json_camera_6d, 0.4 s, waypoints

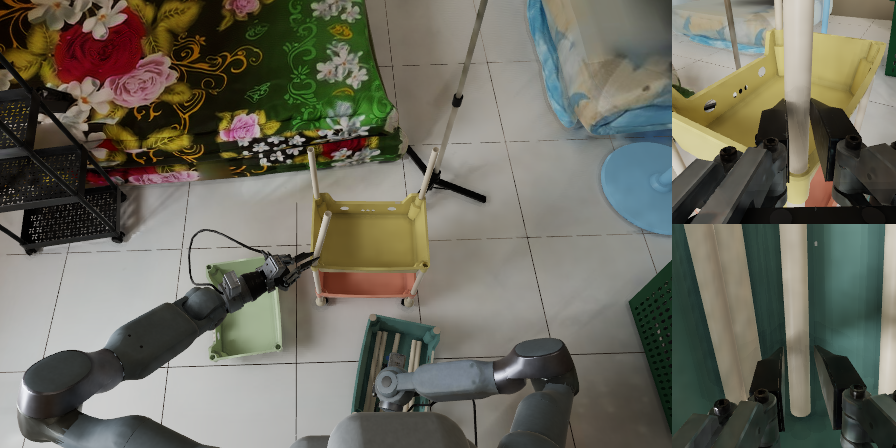R 150 517 1414, 2 42 91, 97 22 -12, 21. L -54 81 1179, 84 -38 39, 52 77 -37, 15. Camera 1532, -2 -42 -91
{"right": {"position": [0.150, 0.517, 1.414], "rotation": [0.250, -0.882, 0.400, 0.968, 0.218, -0.125], "gripper": 0.021}, "left": {"position": [-0.054, 0.081, 1.179], "rotation": [0.162, -0.508, -0.846, 0.519, 0.773, -0.365], "gripper": 0.015}}

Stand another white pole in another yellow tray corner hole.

{"right": {"position": [0.149, 0.522, 1.421], "rotation": [0.247, -0.882, 0.400, 0.969, 0.216, -0.122], "gripper": 0.021}, "left": {"position": [-0.064, 0.092, 1.189], "rotation": [-0.006, -0.434, -0.901, 0.522, 0.767, -0.373], "gripper": 0.000}}
